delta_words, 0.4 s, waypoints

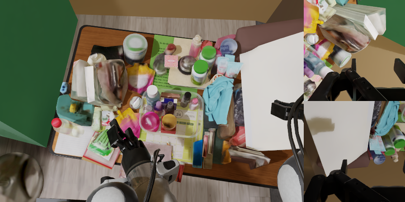R 354 640 187, 2 88 48, -100 1 2, 88. L -89 751 151, -39 48 78, -56 -80 21, 63. Camera 1034, 0 96 29, 100 0 0

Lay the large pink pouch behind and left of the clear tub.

L right 43 down 131 near 92 tipaway 7 cw 19 tipleft 15 close 6
